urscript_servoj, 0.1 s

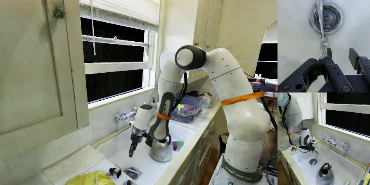R joints -4 33 7 -135 -39 183 13, 516 114 3, 21 12 -97, -46 89 1, 36. Camera 5 631 621, 64 -72 -28, -74 -67 2
servoj([-0.0719, 0.5801, 0.1307, -2.3627, -0.6834, 3.2001, 0.2283])
rq_move(150)

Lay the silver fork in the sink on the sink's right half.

servoj([-0.0422, 0.8492, 0.0097, -2.2046, -0.7394, 3.3917, 0.1243])
